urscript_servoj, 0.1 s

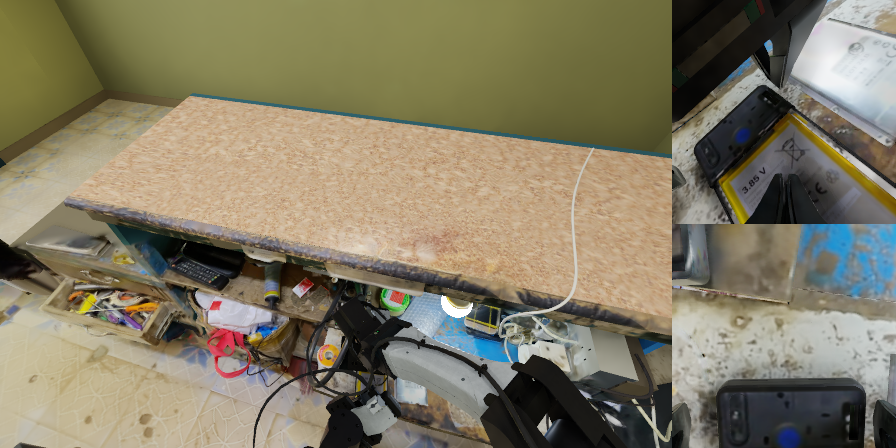R joints 22 107 63 -34 11 43, 350 -121 2, 26 -11 -96, -36 -93 0, 89. L joints -49 116 31 58 -1 25, 284 -96 1, 60 -67 -45, -80 -46 -39, 4. Camera 128 22 733, 65 -18 -74, -27 -96 0
servoj([0.3920, 1.8692, 1.1008, -0.5938, 0.1987, 0.7450]) # right
rq_move(23) # right
servoj([-0.8617, 2.0177, 0.5381, 1.0196, -0.0189, 0.4425]) # left
rq_move(246) # left

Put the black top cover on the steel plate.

servoj([0.3920, 1.8709, 1.0931, -0.6050, 0.1980, 0.7484]) # right
rq_move(26) # right
servoj([-0.8623, 2.0200, 0.5291, 1.0005, -0.0186, 0.4412]) # left
